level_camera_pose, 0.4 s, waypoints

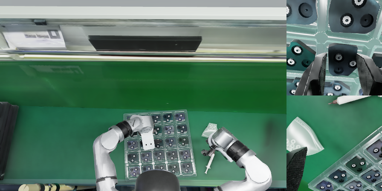R 266 969 166, 0 100 0, -68 0 -73, 82. L -6 1039 231, -1 100 0, -98 -1 -18, 33. Camera 1057, -1 93 37, 100 1 0
R566742291500600500432500427082 L499760308499600500402499482033

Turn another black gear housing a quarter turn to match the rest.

R567742291500600500432500427082 L499755308499600500404499473026
